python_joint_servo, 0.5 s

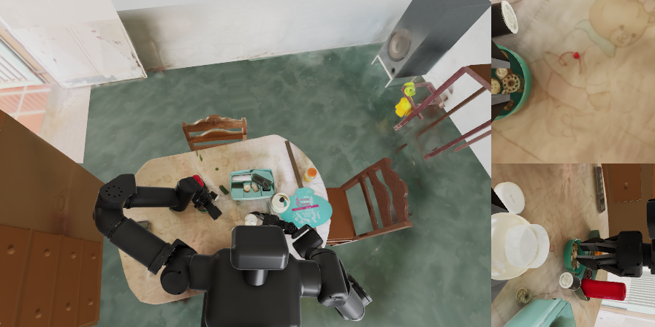R joints 22 -34 25 -125 -3 10 41, 234 9 41, 19 92 -34, 98 -20 0, 55. L joints 57 123 26 -135 2 24 -48, 300 240 44, 0 -1 -100, -72 69 0, 26. Camera 17 40 1204, 41 1 -91, 5 -100 2
right.servo_j([0.380, -0.590, 0.428, -2.183, -0.059, 0.181, 0.718])
right.gripper.move(0.055)
left.servo_j([0.990, 2.139, 0.445, -2.352, 0.034, 0.421, -0.832])
left.gripper.move(0.026)

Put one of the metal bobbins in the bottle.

right.gripper.move(0.015)
left.servo_j([1.026, 2.154, 0.446, -2.332, 0.029, 0.427, -0.808])
